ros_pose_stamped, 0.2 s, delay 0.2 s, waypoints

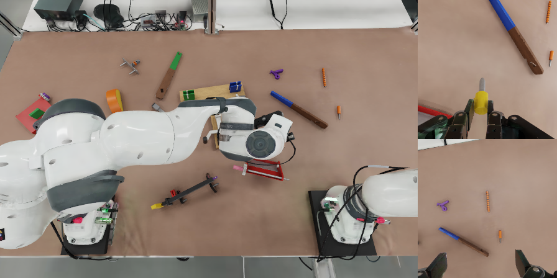R 568 -549 511, 5 -6 -100, -14 -99 5, 85. L 227 -251 156, 33 -42 -85, 17 -85 49, 19. Camera -53 19 934, 35 1 -94, 0 -100 -1
right_pose: {position: {x: 0.5683, y: -0.5492, z: 0.5110}, orientation: {x: 0.997, y: -0.070, z: 0.028, w: 0.026}}
right_gripper: {position: 0.0852}
left_pose: {position: {x: 0.2274, y: -0.2509, z: 0.1565}, orientation: {x: 0.953, y: 0.127, z: 0.140, w: 0.238}}
left_gripper: {position: 0.0186}

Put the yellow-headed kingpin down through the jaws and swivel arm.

left_pose: {position: {x: 0.2442, y: -0.1742, z: 0.2309}, orientation: {x: 0.988, y: 0.019, z: 0.007, w: 0.152}}
left_gripper: {position: 0.0000}
